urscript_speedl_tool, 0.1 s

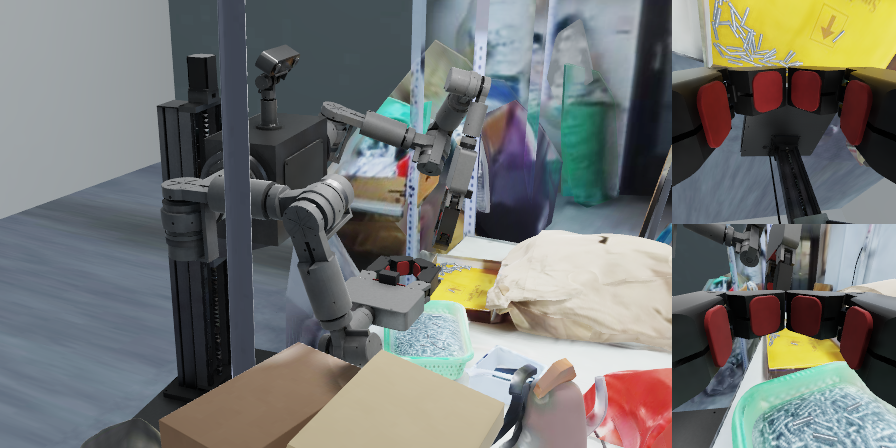R 194 731 1732, 46 -3 89, 89 1 -46, 1. L 276 805 1993, -25 95 -18, -13 -22 -97, 1. Base. Head 0 30. Camera 884, 0 34 94, 100 0 0

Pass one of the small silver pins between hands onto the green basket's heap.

speedl(in_tool([0.000, 0.000, 0.000, 0.00, 0.00, 0.00]), a=5) # right
rq_move(255) # right
speedl(in_tool([0.028, 0.056, 0.001, -0.09, 0.20, -0.23]), a=5) # left
rq_move(255) # left
set_base([0.000, 0.000, 0.00])
set_head([0.00, 0.00])
